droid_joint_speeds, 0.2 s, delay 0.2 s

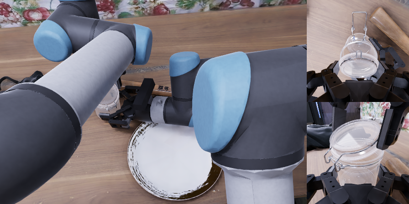R joints -177 -43 89 -12 33 -209, 621 121 31, 42 86 -31, 90 -44 0, 73. L joints -200 -58 86 -107 -99 -42, 621 124 102, -22 -8 -97, 38 -93 -1, 74. Camera 95 56 793, 56 -7 -82, -13 -99 0

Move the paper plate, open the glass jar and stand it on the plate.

[0.00, 0.00, 0.00, 0.00, 0.00, 0.00, 0.41, 0.01, -0.01, -0.06, 0.22, -0.13, 0.04, 0.15]
